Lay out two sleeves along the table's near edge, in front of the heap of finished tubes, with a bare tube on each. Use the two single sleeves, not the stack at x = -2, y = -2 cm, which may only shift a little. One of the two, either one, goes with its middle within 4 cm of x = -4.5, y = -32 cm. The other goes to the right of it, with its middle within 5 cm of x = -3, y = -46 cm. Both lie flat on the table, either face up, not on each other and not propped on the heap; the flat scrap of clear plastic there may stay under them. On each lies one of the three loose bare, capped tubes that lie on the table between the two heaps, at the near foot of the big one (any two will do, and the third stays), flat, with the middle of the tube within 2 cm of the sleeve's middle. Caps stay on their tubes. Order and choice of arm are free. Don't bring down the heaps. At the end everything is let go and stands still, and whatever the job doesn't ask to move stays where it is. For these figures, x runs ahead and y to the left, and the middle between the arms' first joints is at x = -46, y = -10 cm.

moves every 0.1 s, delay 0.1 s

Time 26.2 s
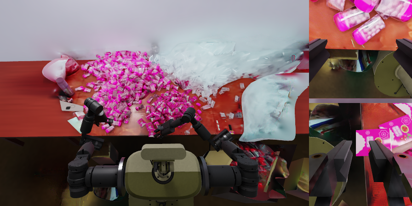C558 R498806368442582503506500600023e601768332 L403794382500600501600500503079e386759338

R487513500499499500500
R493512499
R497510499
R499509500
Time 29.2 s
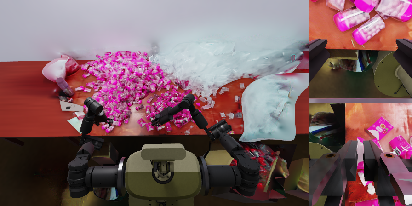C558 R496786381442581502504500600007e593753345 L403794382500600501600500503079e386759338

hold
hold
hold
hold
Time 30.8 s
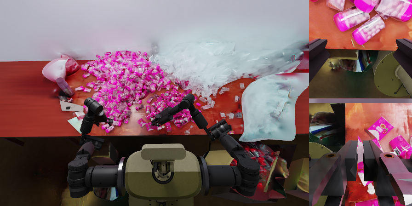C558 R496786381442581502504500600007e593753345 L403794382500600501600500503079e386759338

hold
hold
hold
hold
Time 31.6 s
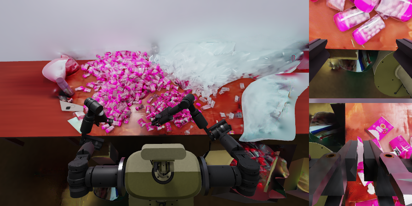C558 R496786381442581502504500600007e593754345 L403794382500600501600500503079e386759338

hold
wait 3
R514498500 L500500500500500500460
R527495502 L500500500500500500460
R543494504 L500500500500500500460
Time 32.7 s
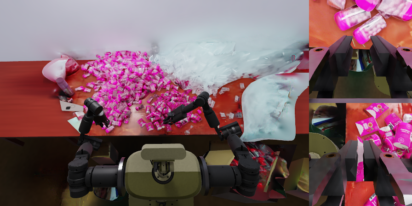C558 R524781383442581501502501600007e614755344 L403794381500600500600500503024e383758338

R562495508
R562498510 Le484492499
R561500512 Le482491499
R561502514
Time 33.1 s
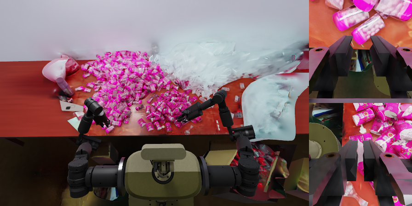C558 R550780387441581501502500600007e631753342 L403794381500600500600500504024e381757338

R561503515
R561503515
R560503515 Le485491499
R559505515 Le484490499
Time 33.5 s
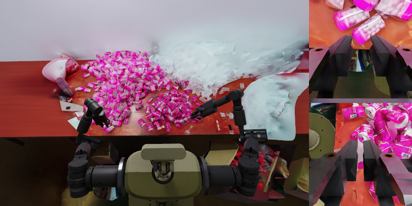C558 R576781393441581501502500600007e645750338 L404794381500600500600500503024e379756338

R559507514500500500494
R548515509
R537521505e509502492
R520525500e503509491 L513499504501505499500e494492503
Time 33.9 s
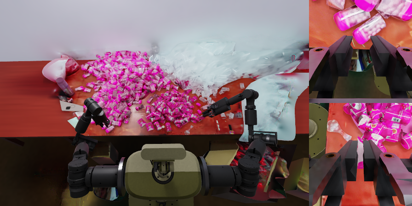C558 R596787397441581501501500600007e652748334 L403794381500600500600500503024e376754338

R505526496 L526498507503510499500e499491507
R500518490 L535496510504514498500
R500509485 L541496512505517498500
R501506484 L544496512505517498500
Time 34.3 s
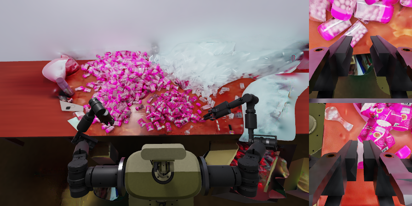C558 R597795393441581500501501600007e654752329 L417793385503600506599498484024e379752341

R501506484 L543496512505517498500
R500508480 L543496512505517498500
R500510476 L544498512504517498500
R501513478 L544502512504517498500
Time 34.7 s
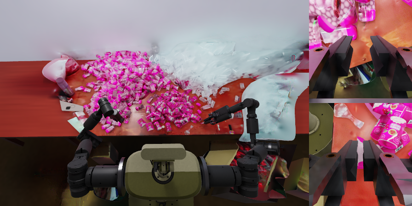C558 R597798385441581500501501600006e657756322 L436791391508599511591497458024e387750346

R501515481 L543504512505517498500
R501519484 L541510511505516498500
R500522486 L541515510504516498500
R500521490 L535517508503513498500
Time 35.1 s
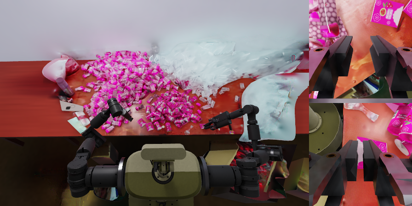C558 R597804379441581500502501600006e660759315 L451794395514598516579499439024e393750348

R500520494 L529517507503511498500
R500513497 L522514505502508499500
R500507498 L516511503501506499500
R500503499 L508506502501503499500
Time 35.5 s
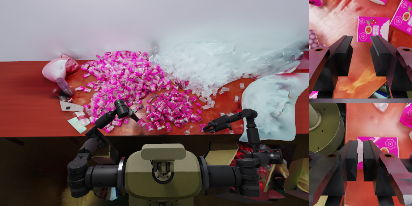C558 R598811376441581500502501600006e660762311 L464800399519597517568500426024e398751349

L502503500
L500502499
hold
hold
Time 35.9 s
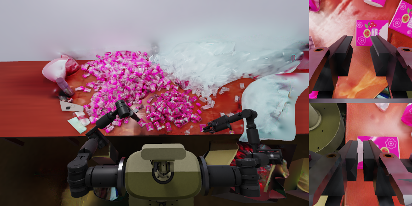C558 R598811376441581500502501600006e660762311 L464801399519597518567500426024e398752348

hold
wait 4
R500499500500500500540 L502511506
R500498500500500500540 L505522512500501500500
R500491500500500500540 L505525512
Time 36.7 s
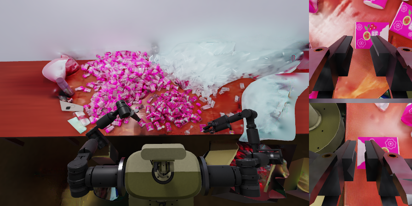C558 R598811376441581500502501600031e660761311 L465805401519597518567500426024e398753348

R500484500500500500524 L504523510
R502473503500499500511 L502519507
R504466506500499501505 L502515504
R508464513 L501511501
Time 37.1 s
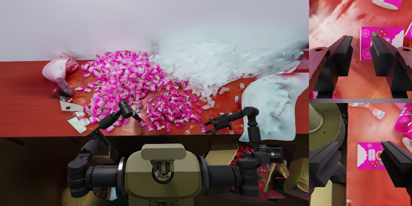C558 R598801377441581500501501600054e661758315 L466814405520596517567500426024e400755347

R511466517500499502500 L500509500
R511473517 L500505500e505506497
R509479515500499502500 Le506505498
R505489508
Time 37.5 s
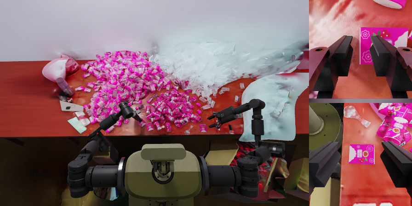C558 R603789384439579499500501600054e661752322 L467815405520596518567500425024e400756346

R501496502
hold
hold
hold
L500500500500501500476
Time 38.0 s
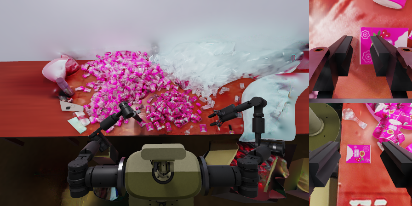C558 R603788385438579500500501600054e661751324 L467815405520596518567500425024e401757346

L500500500500501500476
L499500499499500500486
L499498499499500500492
L499499500500500501492
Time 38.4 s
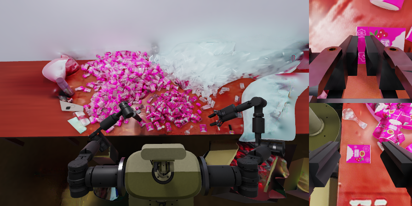C558 R603788385438579500500501600054e661751324 L467815404520596517566499425008e401757346

L499500500500500500492
L501492498
L503483496
L508473492
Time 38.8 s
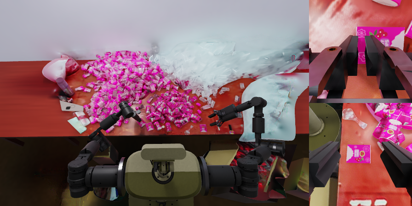C558 R603788385438579500500501600054e661751324 L467813403519597516566499425008e402755347

L511464489
L517459486
L520458484
L518464486
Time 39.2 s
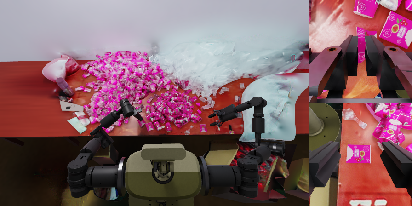C558 R603788385438579500500501600054e661751324 L473796398520597516567499426008e407750351

L516470488
L508484494
L502495499
L500500500
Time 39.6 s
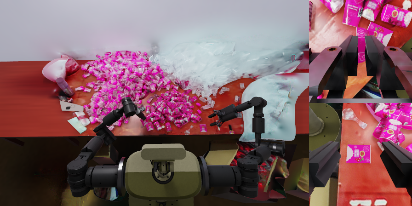C558 R603788385438579500500501600054e661751324 L478788395520596517566499425008e412746353

hold
hold
hold
hold
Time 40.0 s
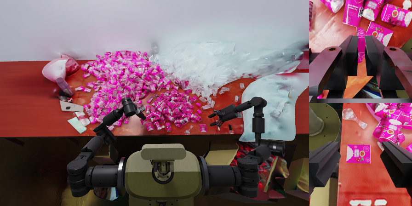C558 R603788385438579500500501600054e661751324 L478788395520596517566499425008e411746353

hold
hold
hold
hold
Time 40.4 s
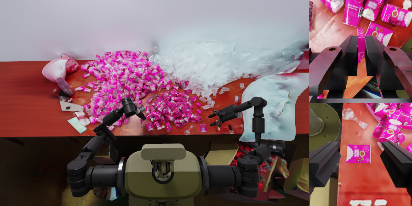C558 R603788385438579500500501600054e661751324 L478788395520596517566499425008e411746353

hold
hold
hold
hold
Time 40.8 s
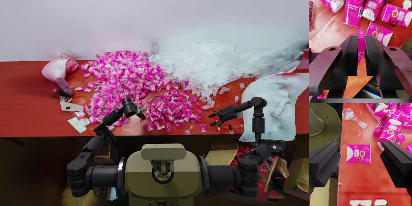C558 R603788385438579500500501600054e661751324 L478788395520596517566499425008e411746353

hold
hold
hold
hold
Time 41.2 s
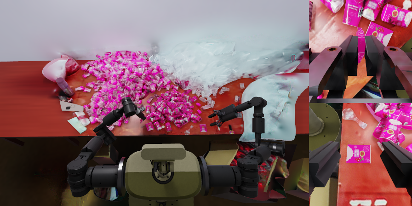C558 R603788385438579500500501600054e661751324 L478788395520596517566499425008e411746353

hold
hold
hold
hold
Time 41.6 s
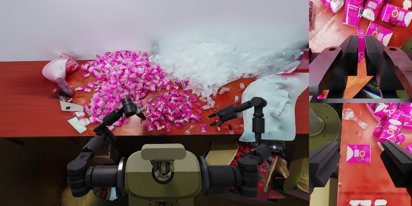C558 R603788385438579500500501600054e661751324 L478788395520596517566499425008e411746353

hold
hold
hold
hold
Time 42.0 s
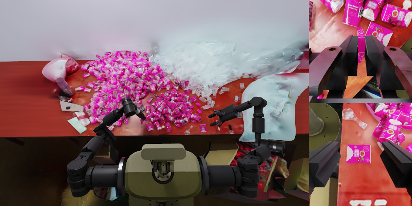C558 R603788385438579500500501600054e661751324 L478788395520596517566499425008e411746353

hold
hold
hold
hold
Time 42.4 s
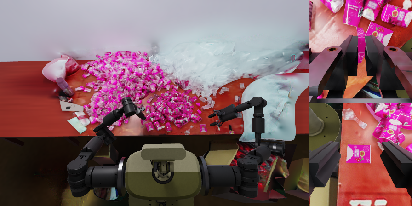C558 R603788385438579500500501600054e661751324 L478788395520596517566499425008e412746353

hold
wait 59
L513499497498497497492
L526497493496494494492
L542495489494492490492
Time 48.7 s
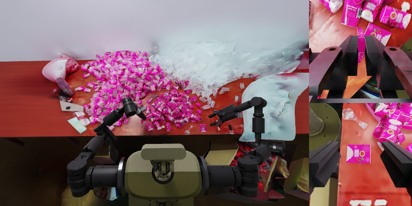C558 R603788385438579500500501600054e661751324 L482788393523596515569495428008e415747352

L552495487492490488492
L557495486491489486492
L560494485491489485492e518502497
L561495486490488485492e514500497
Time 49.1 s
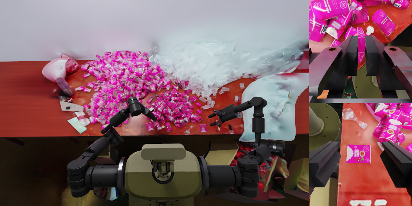C558 R603788385438579500500501600054e661751324 L503786388538592509576474441008e424749350

L560496488490488486492
L561497491491488485492
L561500493491488485492e515507492
L561502495490488485492e513505493
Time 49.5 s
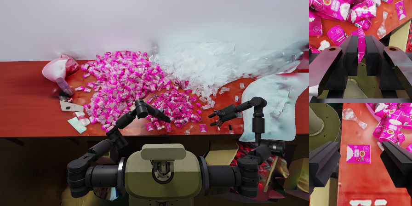C558 R603788385438579500500501600054e661751324 L533784383559581505577446465008e433752346

L561503496490488485492
L562503496490488485492
L562503496490488485492e518505489
L561504497490488485492e509499498
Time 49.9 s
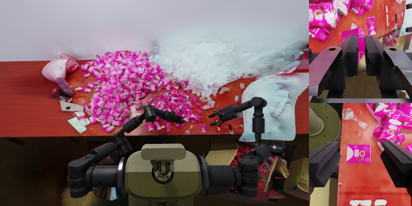C558 R603788385438579500500501600054e661751324 L559785382574567506567426488008e440755342

L559506498491488486492
L546514498493490489492
L534522497495493491492
L515525498497496495492
